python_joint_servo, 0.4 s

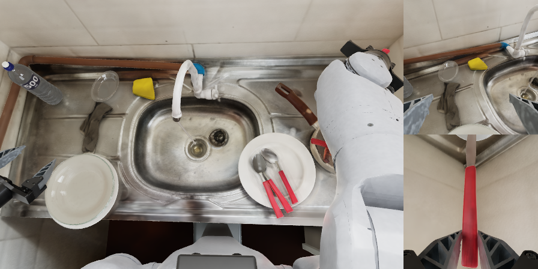R joints -107 100 77 -112 31 5 22, 488 -383 282, 57 -61 -55, 73 68 1, 14. L joints 3 52 -23 -124 -75 41 -52, 253 403 285, 76 -29 -58, -37 -93 -1, 83. Camera 157 1 837, 26 5 -97, 0 -100 -6
right.servo_j([-1.874, 1.743, 1.343, -1.948, 0.549, 0.089, 0.385])
right.gripper.move(0.014)
left.servo_j([0.048, 0.914, -0.398, -2.164, -1.314, 0.718, -0.906])
left.gripper.move(0.083)

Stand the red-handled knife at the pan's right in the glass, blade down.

right.servo_j([-1.904, 1.742, 1.344, -1.946, 0.548, 0.108, 0.366])
right.gripper.move(0.000)
